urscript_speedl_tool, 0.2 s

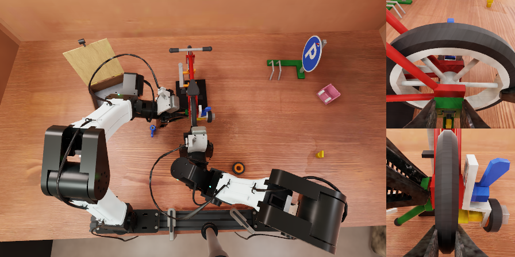R -10 675 222, -7 26 96, 100 3 6, 15. L -44 671 278, 91 41 6, 6 0 -100, 22. Camera 786, -2 95 32, 100 2 0

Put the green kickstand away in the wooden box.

speedl(in_tool([0.000, -0.003, -0.002, 0.01, 0.00, 0.02]), a=5) # right
rq_move(233) # right
speedl(in_tool([0.030, -0.024, -0.042, 0.05, -0.58, 0.16]), a=5) # left
rq_move(215) # left
